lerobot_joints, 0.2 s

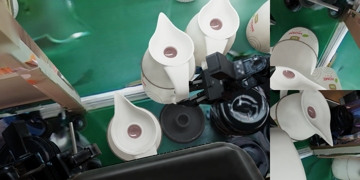R joints -49 -76 91 -119 -44 5 32, 282 -147 213, -1 79 -61, 99 -9 -14, 23. L joints -25 86 -81 -154 128 -8 38, 178 121 241, 21 -51 -83, 31 -77 55, 69. Camera 149 9 938, 24 -5 -97, -20 -98 0
{"right_j1.pos": -48.9, "right_j2.pos": -76.0, "right_j3.pos": 90.5, "right_j4.pos": -118.9, "right_j5.pos": -43.6, "right_j6.pos": 5.2, "right_j7.pos": 32.0, "right_grip.pos": 21, "left_j1.pos": -25.2, "left_j2.pos": 86.4, "left_j3.pos": -81.2, "left_j4.pos": -153.8, "left_j5.pos": 127.6, "left_j6.pos": -8.3, "left_j7.pos": 37.7, "left_grip.pos": 65}

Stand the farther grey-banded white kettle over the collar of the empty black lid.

{"right_j1.pos": -47.1, "right_j2.pos": -84.8, "right_j3.pos": 90.5, "right_j4.pos": -125.7, "right_j5.pos": -39.6, "right_j6.pos": 3.4, "right_j7.pos": 39.8, "right_grip.pos": 0, "left_j1.pos": -25.2, "left_j2.pos": 86.4, "left_j3.pos": -81.2, "left_j4.pos": -153.8, "left_j5.pos": 127.6, "left_j6.pos": -8.3, "left_j7.pos": 37.7, "left_grip.pos": 66}
